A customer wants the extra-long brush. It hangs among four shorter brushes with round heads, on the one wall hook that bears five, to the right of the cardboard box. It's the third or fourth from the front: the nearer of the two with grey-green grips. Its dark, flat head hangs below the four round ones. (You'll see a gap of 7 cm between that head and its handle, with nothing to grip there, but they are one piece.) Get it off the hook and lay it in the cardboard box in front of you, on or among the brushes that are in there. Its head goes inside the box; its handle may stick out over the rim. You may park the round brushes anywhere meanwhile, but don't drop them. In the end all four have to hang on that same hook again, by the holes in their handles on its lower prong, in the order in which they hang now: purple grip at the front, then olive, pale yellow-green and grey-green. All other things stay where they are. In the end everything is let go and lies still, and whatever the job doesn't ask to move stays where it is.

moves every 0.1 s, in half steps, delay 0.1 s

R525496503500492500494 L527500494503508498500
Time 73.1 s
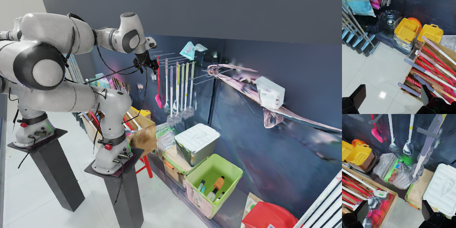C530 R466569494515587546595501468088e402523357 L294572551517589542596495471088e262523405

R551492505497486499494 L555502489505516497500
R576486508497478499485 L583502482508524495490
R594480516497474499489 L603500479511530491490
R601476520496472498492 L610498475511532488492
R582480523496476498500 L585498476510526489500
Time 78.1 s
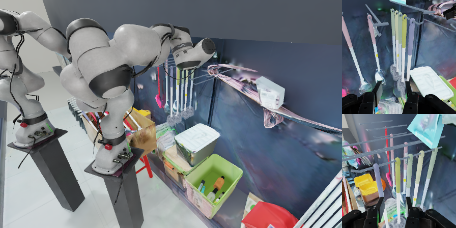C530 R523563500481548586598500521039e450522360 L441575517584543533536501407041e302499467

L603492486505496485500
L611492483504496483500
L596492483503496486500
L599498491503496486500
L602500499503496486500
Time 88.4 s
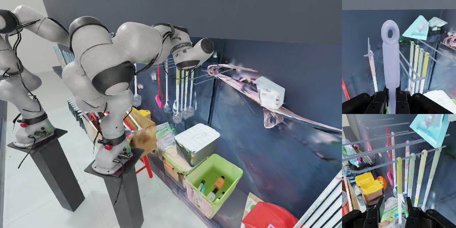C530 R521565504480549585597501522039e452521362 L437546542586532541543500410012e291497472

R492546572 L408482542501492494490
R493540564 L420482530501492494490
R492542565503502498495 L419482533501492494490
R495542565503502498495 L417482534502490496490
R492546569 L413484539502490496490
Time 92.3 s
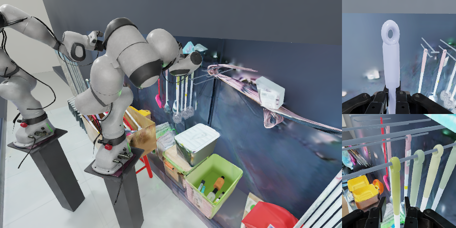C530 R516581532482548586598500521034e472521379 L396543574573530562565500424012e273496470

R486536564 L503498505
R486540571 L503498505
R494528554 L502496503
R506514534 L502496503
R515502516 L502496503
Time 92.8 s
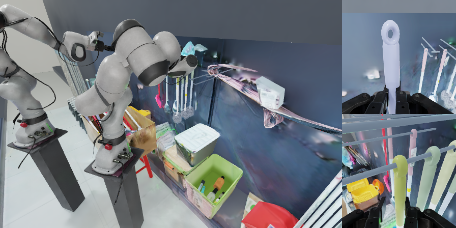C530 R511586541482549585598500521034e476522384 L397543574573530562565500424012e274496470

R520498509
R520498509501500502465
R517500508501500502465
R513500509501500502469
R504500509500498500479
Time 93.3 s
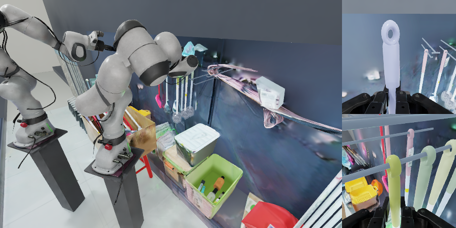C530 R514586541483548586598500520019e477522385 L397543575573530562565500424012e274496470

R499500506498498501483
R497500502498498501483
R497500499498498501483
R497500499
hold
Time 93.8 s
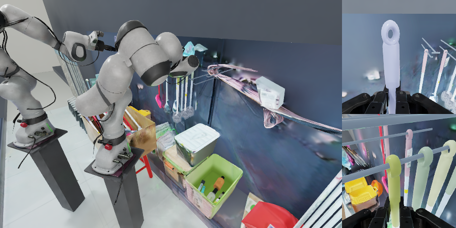C530 R514586542482548586598500521017e478523386 L397543575573530562565500424012e274496470

hold
hold
R497492499
R499486498
R478486481 L479500516500496500490
R460488464 L457500533500490500490
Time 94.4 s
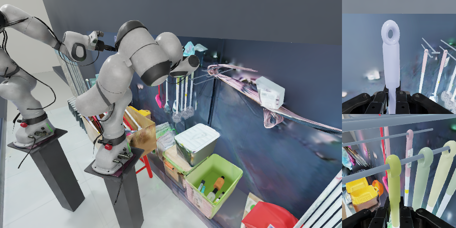C530 R514586542481548586598500521017e476522385 L397543575572530562565500424012e274496470

R441490445 L434500549500486500490
R425498432 L421500555500482500490
R418502424 L417500556501482502490
R433504441 L437500536501488502490
R439502446 L437500531501490502490
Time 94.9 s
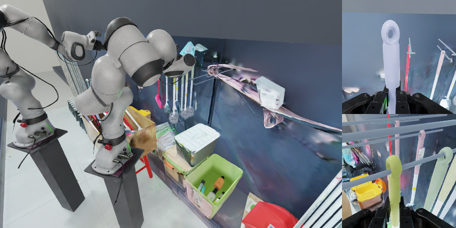C530 R505585533481550585597499523017e470521378 L384543587565530569573499432012e273496469

R441498450 L434498531501488502490
R439494446504504502490 L422498541501486502490
R447492455504504502490 L432498532504488502490
R455488463504504502490 L431498530504488502490
R462486467504504502490 L427498530504488502490
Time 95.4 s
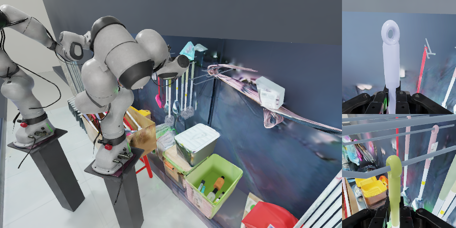C530 R497586526480550584597500523017e463521370 L374543595559531575579499438012e273496469

R464484471504504502490 L417496537504486502490
R472486475 L430496528504488502490
R472486475 L426496529504488502490
R471486473 L423494528504488502490
R470484472 L414494532504486502490
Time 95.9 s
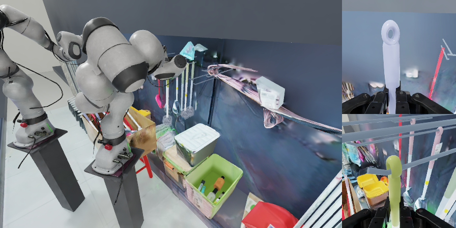C530 R494584523480549585597500523017e459521366 L361544603552531580584499446012e272496469

R471486473 L427494523504488502490
R470488472 L424492523503488501490
R469490470 L421494522503488501490
R465490468 L412494526504486502490
R469490470 L426494519504488502490
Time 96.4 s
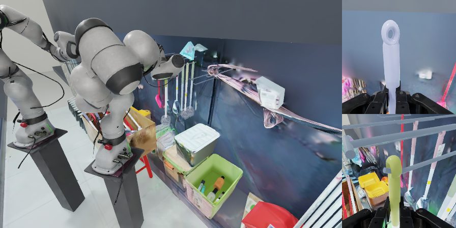C530 R490583520480549585597500522017e455522363 L347544611544531584589498454012e271496468

R466492470 L424492518504488502490
R465492468 L420492516504486502490
R464494466 L409492521504484502490
R469494470 L425492513502488503490
R479494464 L424492511502488503490
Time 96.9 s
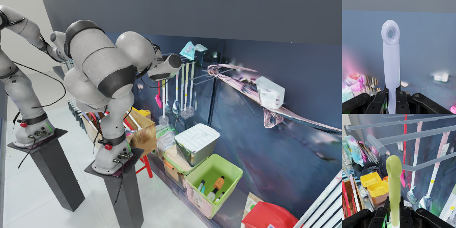C530 R486582517480549585597500523017e451523359 L332544616535531588593499463012e270496468

R491494456 L421492510502488503490
R498494449500506500490 L410492512502486503490
R498494456502506499490 L429492508502490503490
R510494446502506499490 L423494507502488503490
R522496434502506499490e433522460 L421494506501488502490
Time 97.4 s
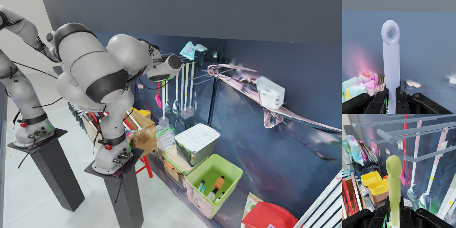C530 R488582511481549585598500522017e444525355 L318544620527531591596499472012e270496467

R533496422500506500490e426524459 L408494509501486502490
R529496431 L424492504502490503490
R538494430 L423492502502488503490
R545494430 L419492500502488503490e497500481
R556496424 L410492501502486503490
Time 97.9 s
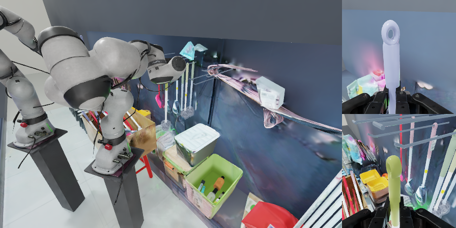C530 R494582499482549585598501519017e436527351 L303544623518531593598499481012e269496466

R545496437 L427494497502488503490
R549496435 L428496496501488502490
R549496433 L430498495501490502490
R557498425 L421500496500488500490
R548498438 L435500495500490500490
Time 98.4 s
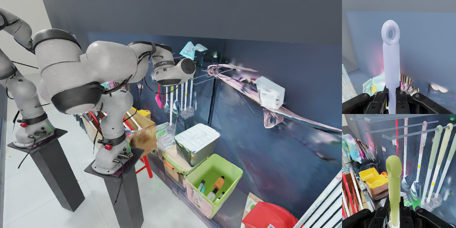C530 R503582489482549585598501519017e432528349 L288543625510530595599500490012e269496465

R551498436 L428498496501488502490
R552500433 L424498497501488502490
R559500426 L413498499501486502490
R550502437 L429496501501488502490
R551504436 L457496499501494502490
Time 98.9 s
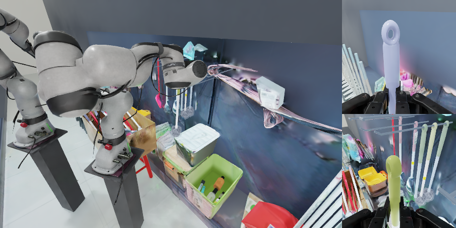C530 R515581476483548586598501519017e432530348 L271544625500530595600499500012e268496464

R554506432 L483496499
R562506427 L497496499
R552506440
R561508451 L502496499
R568510461 L502498499
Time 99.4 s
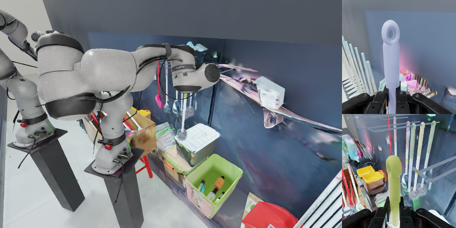C530 R524581466483547587598501519017e433531347 L269543625499530595600499502012e268496464

R572512468 L503498498
R559512476
R553510483
R547510489494500499490
R543512489494500499490
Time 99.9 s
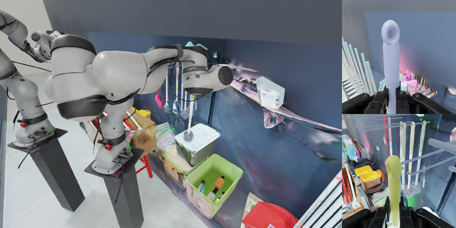C530 R535581461483546587598501519017e440532348 L269543625499530595600500501012e268496464

R538512489493500497490
R532512491493500497490
R528510492493500497490
R525510491493500497490
R525512491493500497490
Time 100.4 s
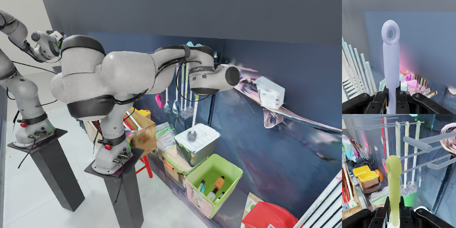C530 R540581461483546587598500518017e445533349 L269543625499530595600500501012e268496464

R525512491493500497490
R520512490494500499490
R513512491494500499490
R509510492494500499490
R506510491493500497490
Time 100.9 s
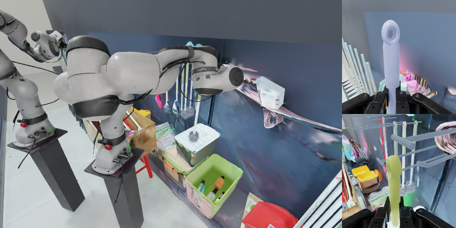C530 R543582461483546587598501518017e447533350 L269543625499530595600500501012e268496464

R505510492493500497490
R503510491493500497490
R503508493
R501506494
R501504497
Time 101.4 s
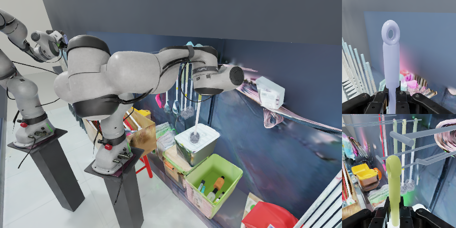C530 R544582460484548586598500519017e448532350 L269543625499530595600500501012e268496464

hold
hold
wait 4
R507496500
R516492502
R525494513
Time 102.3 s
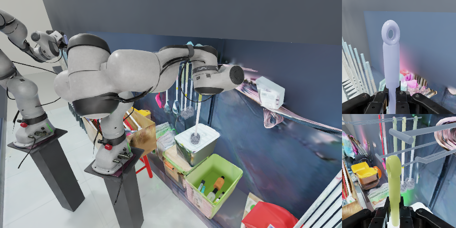C530 R544583460484549586598500518017e448532351 L269543625499530595600500501012e268496463

R530496524
R529498531
R529500534
R532504532
R534508530
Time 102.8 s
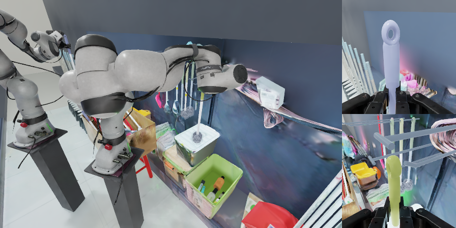C530 R548582464483548586598499520017e453532353 L269543625499530595600500501012e268496463

R536510529
R538512530
R532508524
R531506523
R529506522
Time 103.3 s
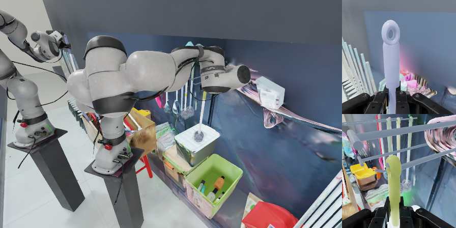C530 R552584467482548586598500521017e458533355 L269543625499530595600500501012e268496463

R529506522497504499490
R530506524496504498490
R530504524498506497490
R530504524498506497490
R525504520497506499490
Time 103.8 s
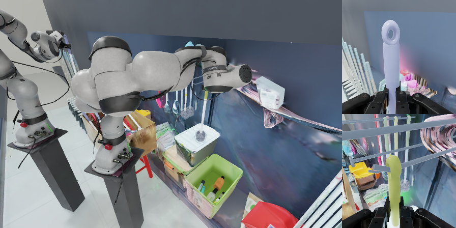C530 R555584470482549586598499521017e461533357 L269543625499530595600500501012e268496463

R521504515
R518504510497506499490
R515504509497506499490
R514504507
R513502509
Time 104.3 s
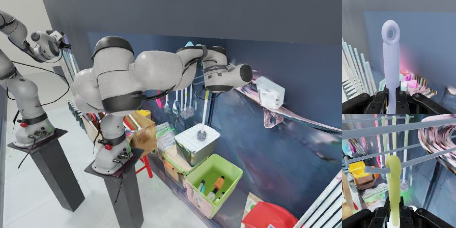C530 R556585470483549585598498521017e463533357 L269543625499530595600500501012e268496463

R510502508
R506502506
R502502503
hold
hold
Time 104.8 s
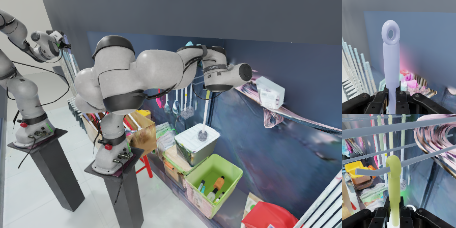C530 R558585472485550585598498519017e463533358 L269543625499530595600500501012e268496463

hold
hold
R497500499500500500521
R497500499500500500521
R497500499500500500521
R497500499500500500512
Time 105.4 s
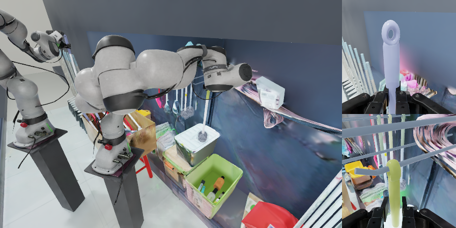C530 R558585471485550585598499518034e463533358 L269543625499530595600500501012e268496463

hold
hold
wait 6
R502488477
R507474455
R499470429
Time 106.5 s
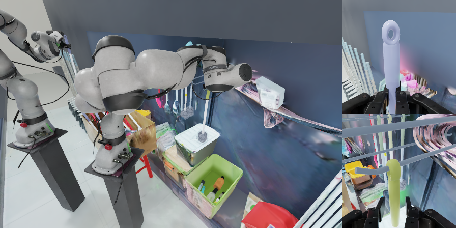C530 R558584470486550585598498517038e462533357 L269543625499530595600500501012e268496463

R489470409
R486478416
R468502432
R451526450503494501500
R434546464503492498500
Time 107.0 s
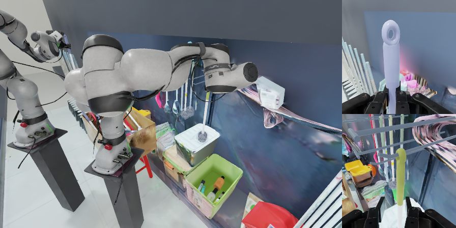C530 R556583456487551585599500515038e454532353 L269543625499530595600500501012e268496463

R438540478503492498500
R438542500505492497500
R440544522507494496500e474524474
R438550540506494494500
R450538537507496493500
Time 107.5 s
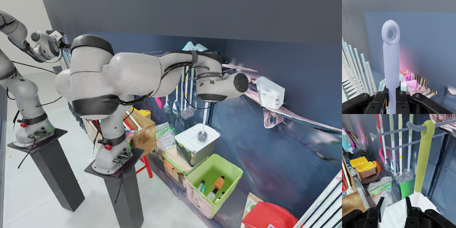C530 R546592453485552584599502517038e448532351 L269543625499530595600500501012e268496463

R451536541508496495500
R452538543510496493500
R446544549510498493500
R458534542510498493500
R455538545510498493500
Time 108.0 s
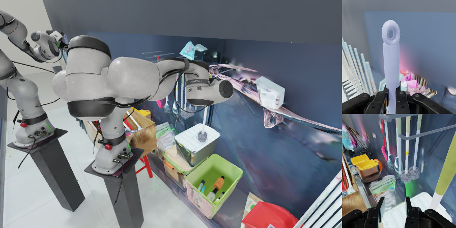C530 R536603462485553583598501517038e446533350 L269543625499530595600500501012e268496463

R457542547511498495500
R451548553511498495500
R460538545509498496500
R461538551509498496500
R464540559509498496500e525542484
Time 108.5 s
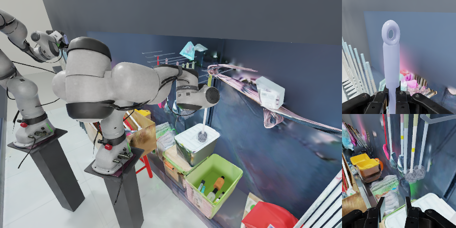C530 R528611468485553583599502517038e447534349 L269543625499530595600500501012e268496463

R461546568510498493500e536544486
R467534559511498495500
R467534564511500498500
R468536566511500498500
R464544573509502496500
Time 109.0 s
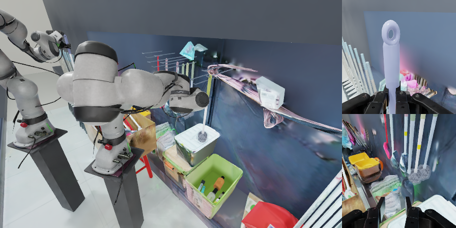C530 R521620477486553584599501516038e451536349 L269543625499530595600500501012e268496463

R472536563509500496500
R471536569509500496500
R472538571509500496500
R470544579509502499500
R474534567509500499500
